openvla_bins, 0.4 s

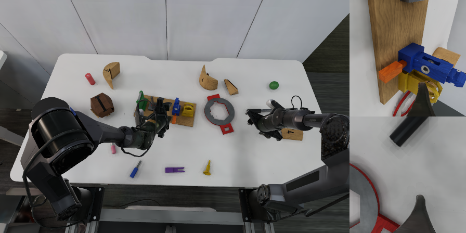R 359 46 778, 2 18 98, 74 66 -13, 56. L -28 -22 734, 37 -42 83, 2 -89 -46, 56. Camera 765, 2 -44 -90

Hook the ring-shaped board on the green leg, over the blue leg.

121 118 134 155 123 79 145 128 128 128 128 128 128 144
